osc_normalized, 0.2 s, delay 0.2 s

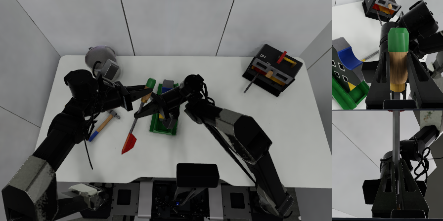R 238 145 244, -51 86 9, -70 -47 53, 8. L 297 116 298, 42 -88 -23, -70 -47 54, 23. Camera 8 42 824, 39 3 -92, 3 -100 -2

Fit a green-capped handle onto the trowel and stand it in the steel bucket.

[0.003, -0.001, 0.000, 0.000, 0.000, 0.000, 1.00, -0.040, 0.020, -0.030, 0.002, 0.008, -0.001, 1.00]
